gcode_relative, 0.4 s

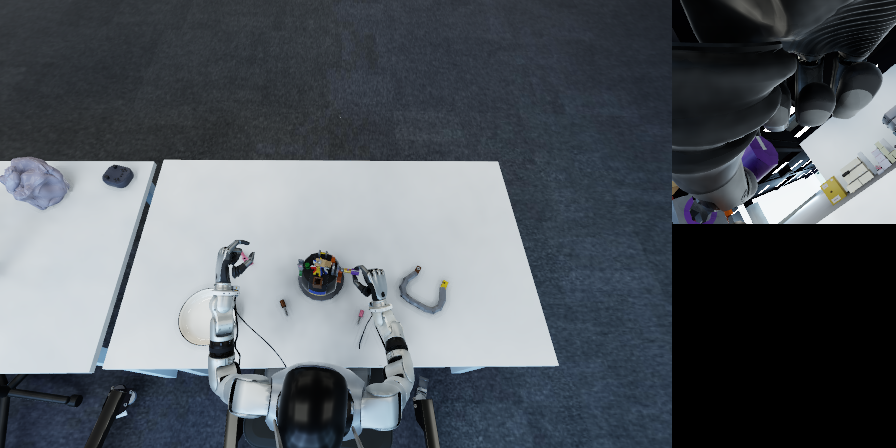R 372 -76 113, 32 95 -7, 66 -16 73, 18, tips -41 77 128, -38 109 127, -32 75 77, -47 78 73, -57 81 60. L 351 220 277, 59 -81 3, 69 51 52, 23, tips 14 79 131, 11 115 130, 14 81 76, 29 84 75, 42 84 66. Camera -6 -28 1121, 48 2 -88, 8 -100 2

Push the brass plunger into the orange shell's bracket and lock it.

T1 G91 G1 X0.5 Y4.3 Z-0.2 A0.0 B0.0 C0.0 S0.0
T2 G91 G1 X0.0 Y0.0 Z0.0 A0.0 B0.0 C0.0 S27.3
